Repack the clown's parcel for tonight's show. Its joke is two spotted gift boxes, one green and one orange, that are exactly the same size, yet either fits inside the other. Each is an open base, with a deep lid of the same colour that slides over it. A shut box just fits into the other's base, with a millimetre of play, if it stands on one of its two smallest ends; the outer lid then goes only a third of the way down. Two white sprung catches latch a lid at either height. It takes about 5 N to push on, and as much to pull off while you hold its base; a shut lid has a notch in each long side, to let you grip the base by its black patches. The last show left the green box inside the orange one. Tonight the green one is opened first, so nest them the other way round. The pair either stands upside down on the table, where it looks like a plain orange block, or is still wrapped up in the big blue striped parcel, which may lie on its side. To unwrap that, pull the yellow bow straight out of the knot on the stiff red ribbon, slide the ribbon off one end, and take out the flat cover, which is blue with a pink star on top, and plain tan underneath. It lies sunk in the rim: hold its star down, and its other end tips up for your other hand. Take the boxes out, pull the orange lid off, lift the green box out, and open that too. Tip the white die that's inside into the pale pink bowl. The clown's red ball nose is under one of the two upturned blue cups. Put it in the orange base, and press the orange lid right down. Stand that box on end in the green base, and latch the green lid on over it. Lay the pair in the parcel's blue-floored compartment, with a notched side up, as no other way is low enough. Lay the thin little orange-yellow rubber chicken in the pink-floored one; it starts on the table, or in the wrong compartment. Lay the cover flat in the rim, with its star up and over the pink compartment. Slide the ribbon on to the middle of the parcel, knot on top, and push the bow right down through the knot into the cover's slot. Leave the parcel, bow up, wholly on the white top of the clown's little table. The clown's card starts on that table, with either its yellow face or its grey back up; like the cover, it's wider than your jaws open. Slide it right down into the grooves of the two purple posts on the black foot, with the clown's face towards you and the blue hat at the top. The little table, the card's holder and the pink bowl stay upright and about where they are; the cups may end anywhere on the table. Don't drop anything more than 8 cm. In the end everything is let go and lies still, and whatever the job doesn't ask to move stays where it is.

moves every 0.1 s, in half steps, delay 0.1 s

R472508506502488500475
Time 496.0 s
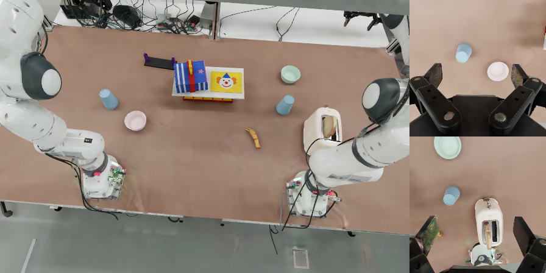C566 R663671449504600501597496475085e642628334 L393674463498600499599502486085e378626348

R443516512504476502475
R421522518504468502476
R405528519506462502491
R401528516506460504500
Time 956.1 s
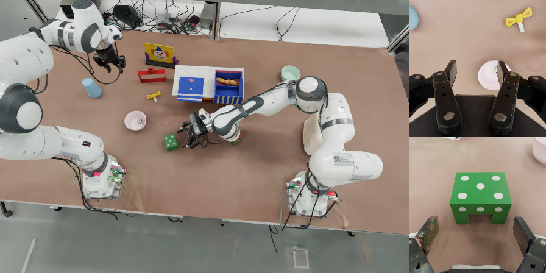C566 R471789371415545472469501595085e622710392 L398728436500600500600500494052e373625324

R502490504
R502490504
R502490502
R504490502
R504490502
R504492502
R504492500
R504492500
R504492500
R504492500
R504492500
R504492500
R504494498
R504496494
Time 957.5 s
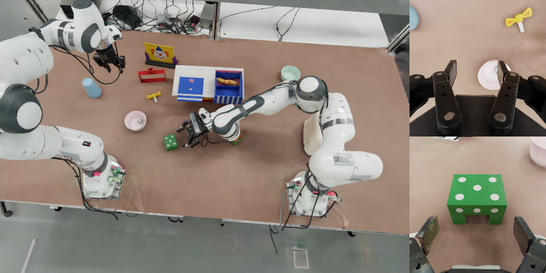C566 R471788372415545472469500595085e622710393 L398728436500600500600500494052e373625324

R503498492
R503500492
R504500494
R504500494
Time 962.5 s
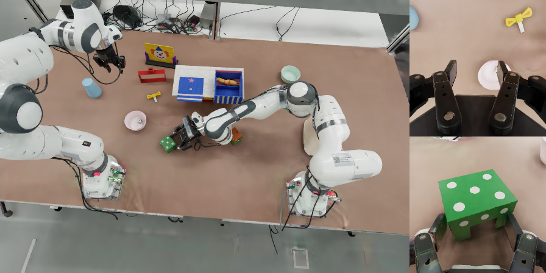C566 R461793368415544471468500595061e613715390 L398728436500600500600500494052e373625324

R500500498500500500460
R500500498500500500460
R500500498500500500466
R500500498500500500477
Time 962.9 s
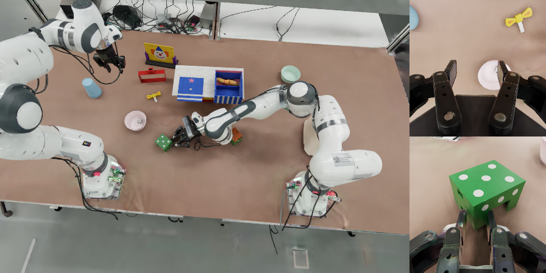C566 R461793368415544471468500595024e613715390 L398728436500600500600500494052e373625324

R500500498500500500477
R500500498500500500477
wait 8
R502500500500500500540
R502500500500500500540
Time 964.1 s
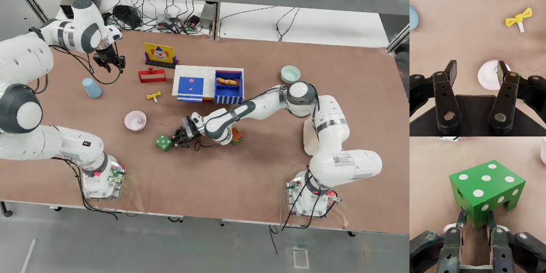C566 R461793368415544471468500595023e613715390 L398728436500600500600500494052e373625324

R502500500500500500540
R502500500500500500540
R502500500500500500540
R502500500500500500527
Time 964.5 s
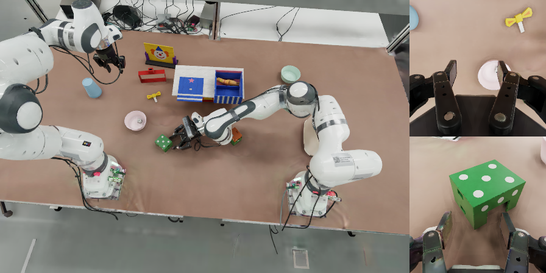C566 R461793368415544471468500595064e613715390 L398728436500600500600500494052e373625324

R500498500500500500515
hold
hold
hold
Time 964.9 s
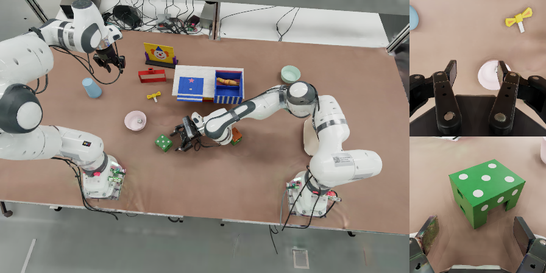C566 R461793368415544471468500595085e613715390 L398728436500600500600500494052e373625324

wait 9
R504468500 L511510485500514500533
R506440502502500498500 L522518472500526502533
R510424501 L529524464500532504532
R538422503507498481500 L537528453502538504520
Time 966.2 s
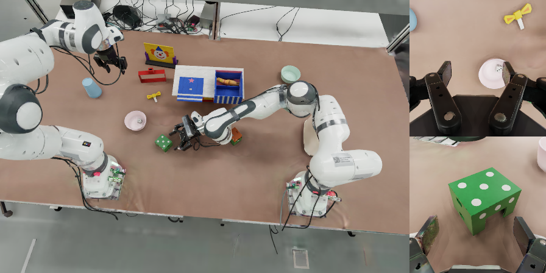C566 R460789369414543472469500595085e613713390 L399729434499600499599500488071e373625324

R567426509512498467500 L540528445504544506508
R575446510513498463500 L530522452506540506500
R596458517518498452500 L530524446506544506500
R608470520520498444500 L532526441506548506500
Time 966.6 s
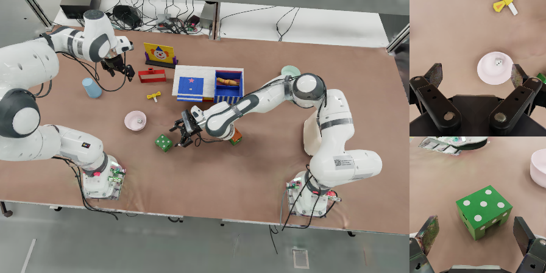C566 R463777369418550473469501595085e613695389 L406734428497600499595502470085e372626322

R588484517517498455500 L522518452506538504500
R592476521518500450500 L526522450506540506500
R596472523518500448500 L530524446506546506500
R578480518515500459500 L523516458506538506500
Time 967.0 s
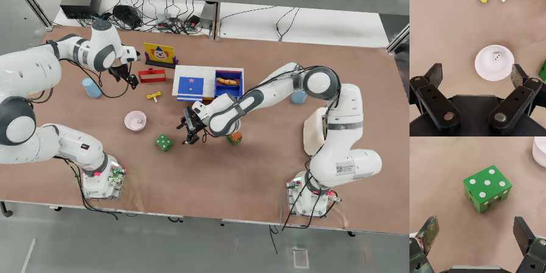C566 R474774370430568476468501595085e611670380 L411738421496600500587504451085e371626319

R584468524517502457500 L528520452506540506500
R590462523518502452500 L530522450506544506500
R578470518515502461500 L523516458504536506500
R582458522517502461500 L523518454504538506500
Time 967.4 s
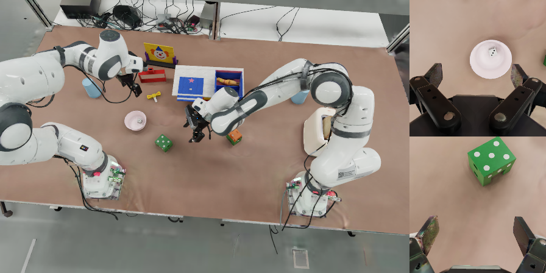C566 R485772372446582480467501595085e609653366 L416742415494600502576506436085e369627317

R588452519517502461500 L525520454504542506500
R586458518513502463500 L523516460504538506500
R592454521515500465500 L523518458504538506500
R598452521515500465500 L523516460504538506500
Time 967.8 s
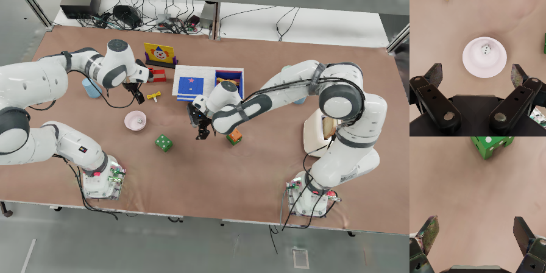C566 R494767374461591486468501595085e609642352 L421746409491600503563508423085e368627316

R604452522515500465500 L525518458504540506500
R584460518512500473500 L516512469504530504500
R583458516510500477500 L516512469504530504500
R587458515508498479500 L516512469504532504500
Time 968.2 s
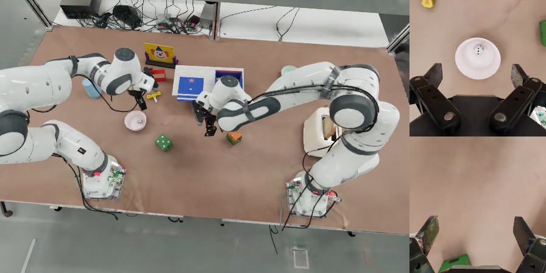C566 R506762377474596491469501595085e613635342 L425749403490599505550509414085e368627316

R598454517508498477500 L521514464504536506500
R583458516509498481500 L518512469504530504500
R588454517509498483500 L520514468502530506500
R594452517509496483500 L520516468502532506500
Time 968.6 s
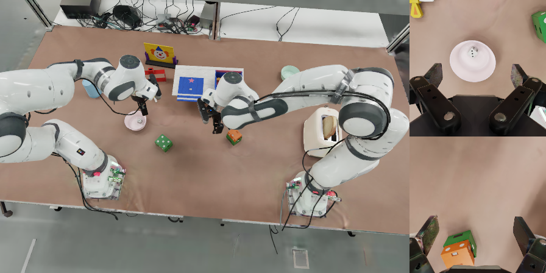C566 R516758379483598493470501595085e616631335 L428752399489599506537510408085e367627316

R604450518507496483500 L523518464502536506500
R587454515505496486500 L520518470502530504500
R587452515505494490500 L522520470500530506500
R589450511503494492500 L522522470500532506500
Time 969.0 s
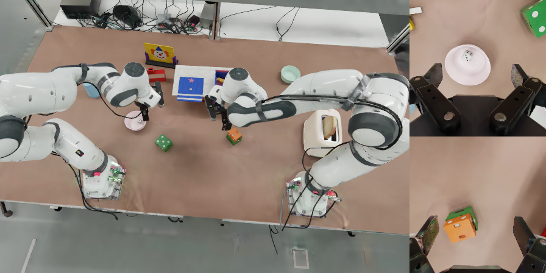C566 R528754382490600497471500596085e620628327 L432754394488599508524511403085e367627316

R597446511501494492500 L528526468501536508500
R581452506502494494500 L524524472500530506500
R581448506500494496500 L526528470498530506500
R582448502500494498500 L528530470497532508500
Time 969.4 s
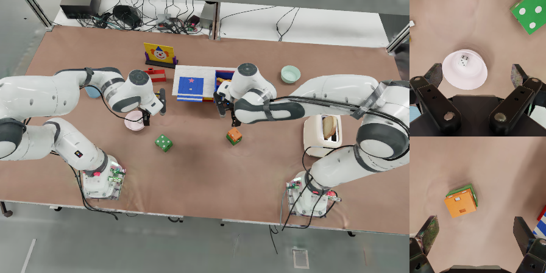C566 R540749385495600499471499596085e624626318 L435756389487599511509512401085e367627317

R590446503498494500500 L532534468497536508500
R576452502498494500500 L528530472497530508500
R576450502498494502500 L530530472497530508500
R578450500496494504500 L530530470497532508500
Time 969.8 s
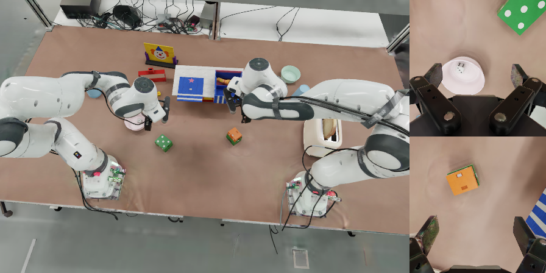C566 R551744387498600500471499596085e628626310 L438759385485598512495511401085e368626319

R586446501496494506500 L536532467497536508500
R572452499496494506500 L532528472497530508500
R572450497496494506500 L532528472497530508500
R574450494496492506500 L536528469495532508500
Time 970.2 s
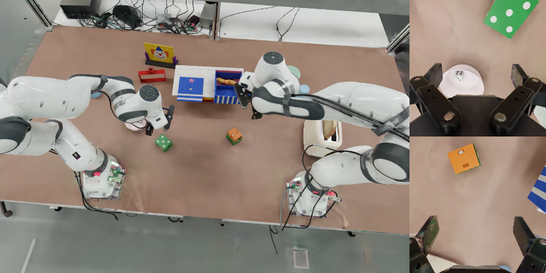C566 R562739390498600500471500596085e633626303 L441762380484598513481510402085e371626321

R580446498497492508500 L540528467495536508500
R566454497497492508500 L536524473495530508500
R568452497497494508500 L538526471495530508500
R570452495496494506500 L540528471495532510500
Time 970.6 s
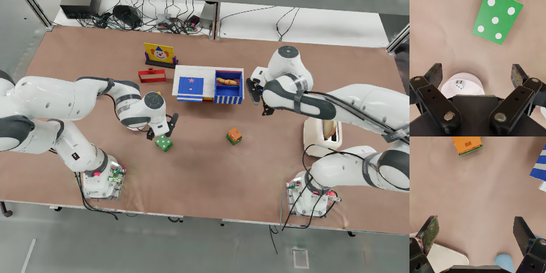C566 R574734392497600500471500596085e636626297 L445765375483597515467508406085e374625323

R578448496496492506500 L544530467495534510500
R564454497498492506500 L540528471495528508500
R570452499500492504500 L540534469495530508500
R576452500500492500500 L538538469493532509500
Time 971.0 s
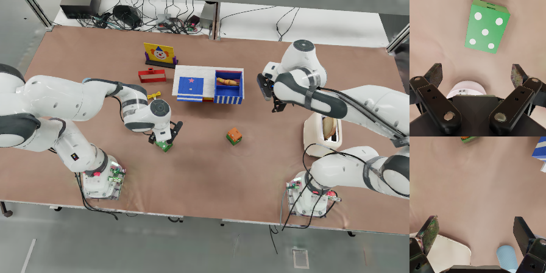C566 R584729393496600499472500596085e639628292 L449768371481597516454506412085e378625326

R588448501500490498500 L539544465493534511500
R572454501500490498500e505514456 L534538471493528509500
R574452502502490500500e505514458 L527546480494520506500
R579450504502490498500 L517554491494514504500
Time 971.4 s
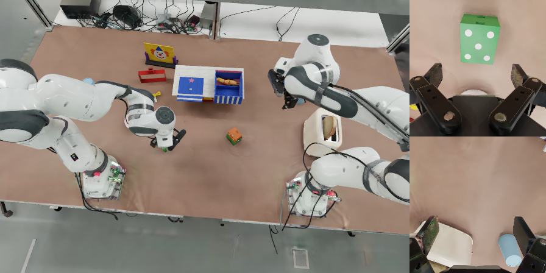C566 R594725395497600499472500596085e641629288 L452772367480596517442503419085e384625330

R585448506502490496500 L512562495496512504500
R572452503500490498500 L508556499496506502500
R562452501500490498500 L508542499
R554454502500490500500 L508528501
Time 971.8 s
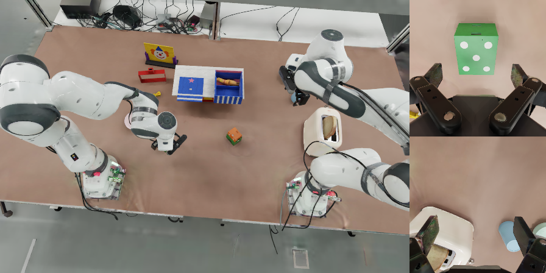C566 R605721397499600500472500596085e641630284 L452779366480596518437501423085e390626334

R548456502500490500500 L510516505
R542460501500490500500 L512508505
R536462499500490500500 L510508505
R530464498498490500500 L510508505
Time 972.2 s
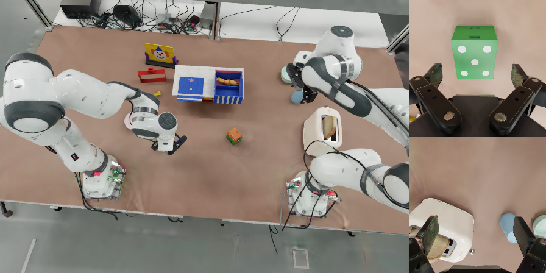C566 R612718398499600500472499596085e641631282 L452780366480597517436500423085e392626336

R528466498498490500500 L508508505
R526468498498490500500 L508508505
R526468498500490500500 L508508505
R524468496500490500500 L508508505
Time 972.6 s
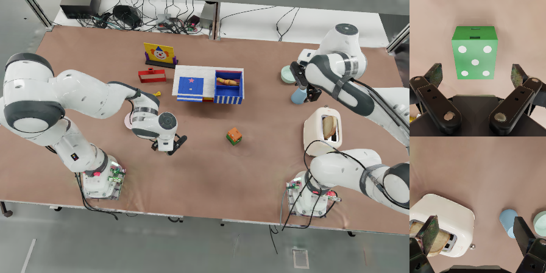C566 R615716399500600500472500596085e642631282 L452780366480597517436500423085e392626336

R520470495500490500500 L508508505
R516472495498490500500 L508508503
R512474493498490500500 L508508499
R510474493498490500500 L506508498
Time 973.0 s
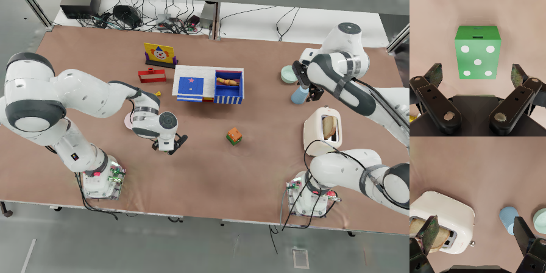C566 R617715399501600501472499596085e642631282 L453781367480596517437501422085e392627337

R508476493498490500500 L504504498
R508476493498490500500
R508476495498490500500
R508476495498490502500
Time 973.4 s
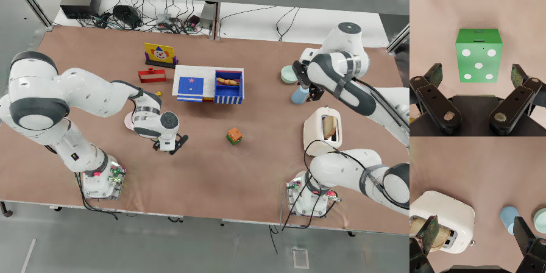C566 R617715399501600501472500596085e642631282 L454782366480597516437500422085e394627338

R508476495498490502500
R508476493498490502500
R508476493498490502500
R506478494498490500500
R506476494498490500500
R506476494498490500500
R506476494498490500500
R506478496498490500500
R506478496498492500500
R506480496500494502500
R506484496500494502500
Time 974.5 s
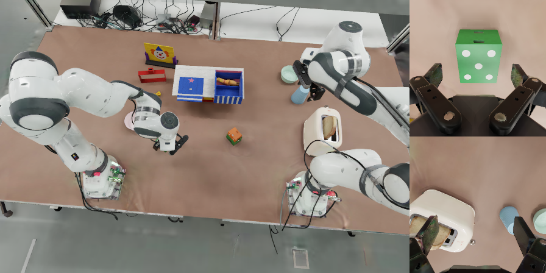C566 R617714399501600500471500596085e642631282 L454782366480597516437500422085e394627338

R506486496500494502500
R506486496500494502500
R506486496500494502500
R506486496500494502500
R504488496
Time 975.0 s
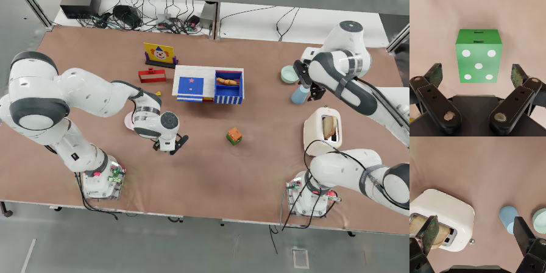C566 R618714399501600500470500595085e642631281 L454782366480597516437500422085e394627338

R502490496
R498496498
hold
hold
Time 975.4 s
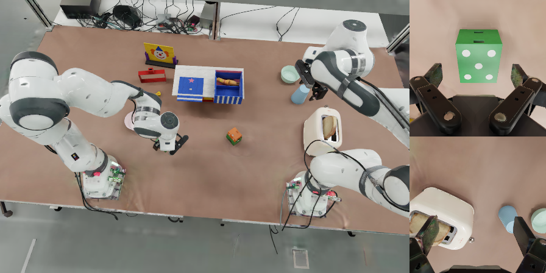C566 R618712398500600501468499595085e642632280 L454782366480597516437500422085e394627338

hold
L496510502
L492520505
L490530505
L490536501
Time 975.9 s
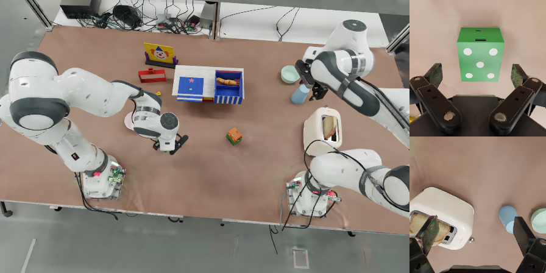C566 R618712398500600501468499595085e642632280 L453782367480596518437501422085e394627338

L492540497
L496536494
L498538494494500502500
L498540494494500502500
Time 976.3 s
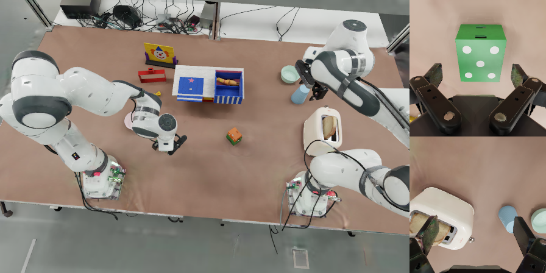C566 R618712398500600501468499595085e642632280 L452784368480596519437503423085e395627340

L500542496494498502500
L500542496492498501500
L502536496492498501500
L504530496492498501500
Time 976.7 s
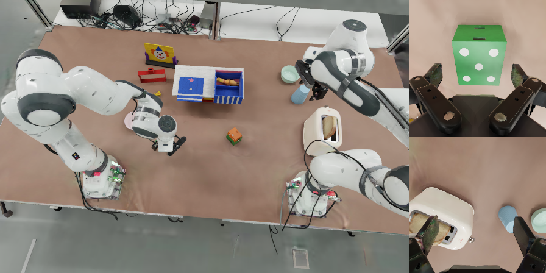C566 R618712398500600501468499595085e642632280 L451786368480596520437503423085e396628342

L504526496494498502500
L506522496
L506520496
L506520496
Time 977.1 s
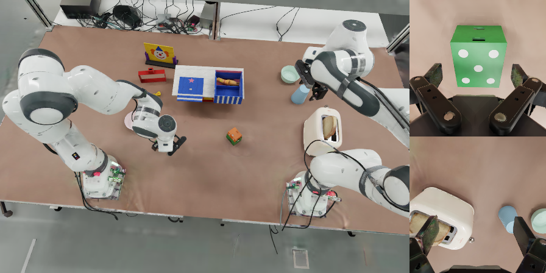C566 R618712398500600501468499595085e642632280 L451787368480596519437502422085e397628343

L506520496
L506520496
L506520496
L506520496
L508516497
L506512498
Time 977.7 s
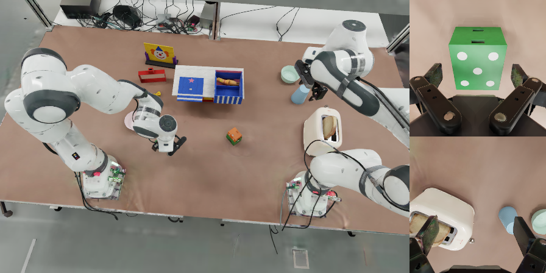C566 R618713398500600500468500595085e642631280 L451789368479596517437500422085e399629344

L506506498
L504502498
L504498498
L504498500
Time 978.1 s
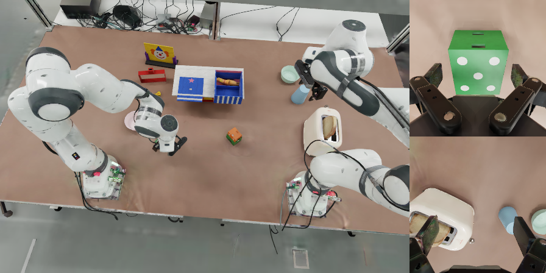C566 R618712398500600500468500595085e642631280 L451790368479596516437499422085e400630346

L504498500
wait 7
L500498498500502500460
L500498498500502500460
L500498498500500500460
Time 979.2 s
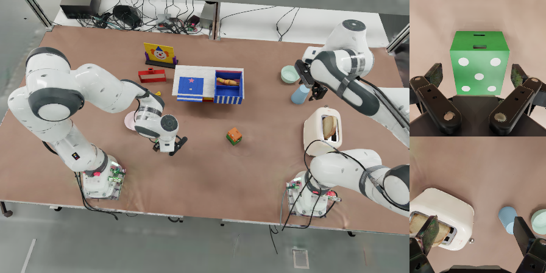C566 R618712398500600500468500595085e642631281 L452790368479596516437500422077e400630346

L500498500500500500460
L498500500500500500460
L498500500500500500460
L498500500500500500460
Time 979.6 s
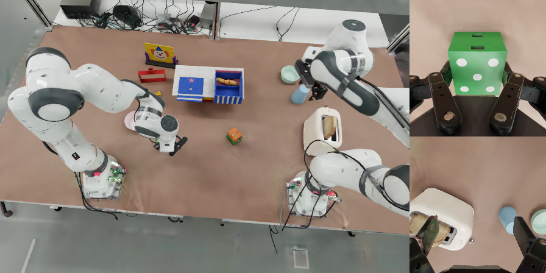C566 R618712398500600500468500595085e642631281 L452790368479596517437500422060e400630345

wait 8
L502460500
L506422500
L530408504498504500490
L553400512500508500490
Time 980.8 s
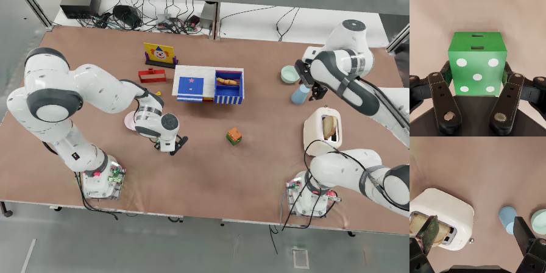C566 R618712398500600500468500595085e642631281 L453788367479597514438498422060e399629344

L567406515498508500490
L579428510494508502490
L585446506492508505490
L589460503488508505490
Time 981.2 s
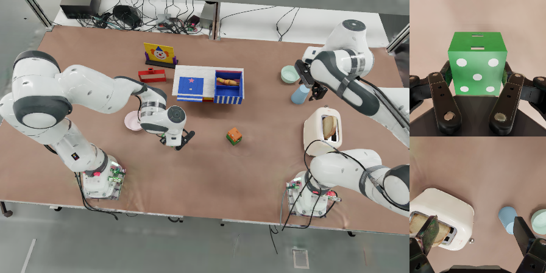C566 R618712398500600500468500595085e642631281 L463776371481597516435500424060e395627340

L570478495488506507490
L574486494484506507490
L580490494483506507490
L592486495483506507490
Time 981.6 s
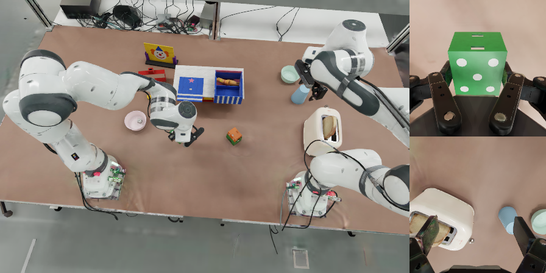C566 R618712398500600500468500595085e642631281 L474771373482597516433500426060e399629342

L576488492484504505490
L580486492482506505490
L584484492482506505490
L592480495483508507490
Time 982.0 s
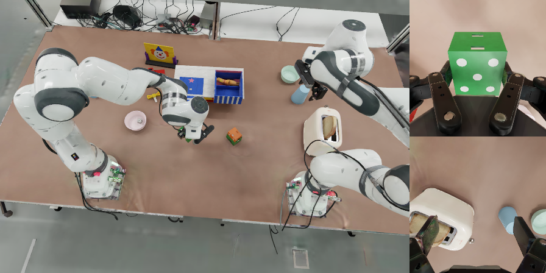C566 R618712398500600500468500595085e642631281 L486769374482597514431497427060e405632347

L578482492484506505490
L582484492482506505490
L584484492482508505490
L594480495480508505490
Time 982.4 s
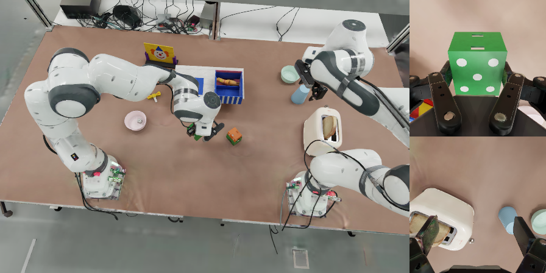C566 R618712398500600500468500595085e642631281 L497767376481598511429495429060e411635351

L578482492482506505490
L582482494482506505490
L586482494482508505490
L596478495480508505490
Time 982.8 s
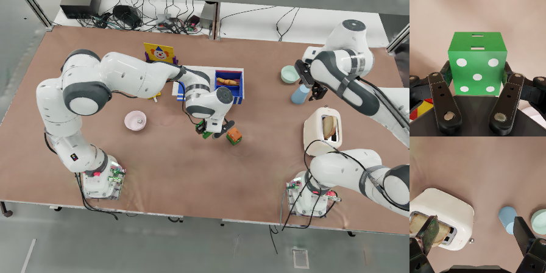C566 R618712398500600500468500595085e642631281 L508764377481598509428492431060e418640355

L580482494482508503490
L584482496482508503490
L586482495482508503490
L596476499480508504490
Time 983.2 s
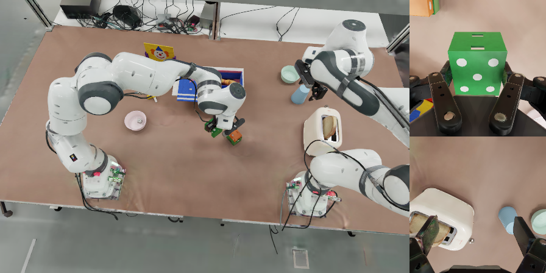C566 R618712398500600500468500595085e642631281 L519762378481598506426489434060e424646358

L580480496482508503490
L584480498482508503490
L588480499482510503490
L594476503482510503490
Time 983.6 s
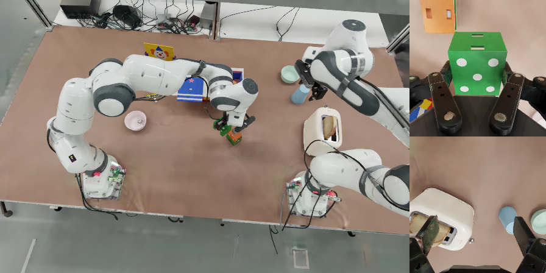C566 R618712398500600500468500595085e642631281 L531759379480598503425487436060e432654361

L581480504484508501490
L575498506484508501490
L563512507486508501490
L555518510488508503490
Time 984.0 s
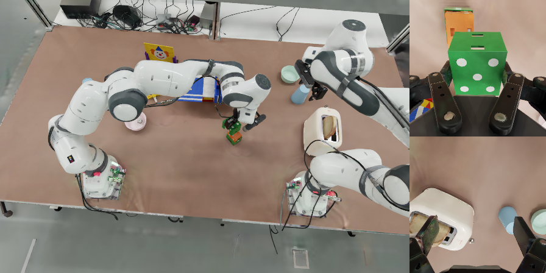C566 R618712398500600500468500595085e642631281 L542757379480598500423484438060e440664361

L543514509490506503490
L529516508490506503490
L517514507492506501490
L509512507492506501490
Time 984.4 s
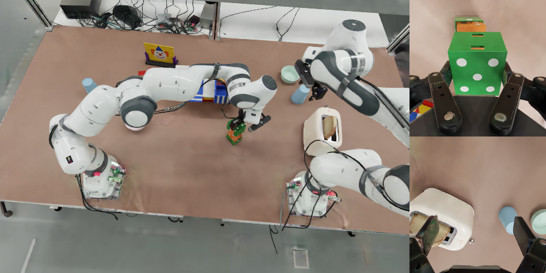C566 R618712398500600500468500595085e642631281 L547761379479598498423482439060e445673361

L503510508494506500490
L503508508494504500490
L503510508494504500490
L505512508494504498490
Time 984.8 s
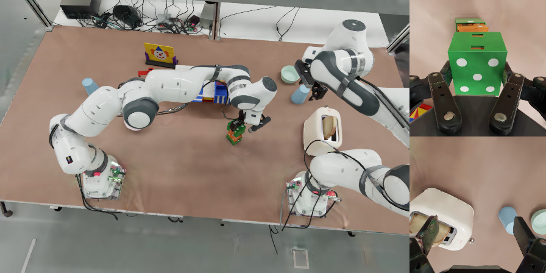C566 R618712398500600500468500595085e642631281 L548764379479598497423481439060e446676361

L505508508494504498490
L507504508494506498490
L504498506494506498490
L507494508494506498490
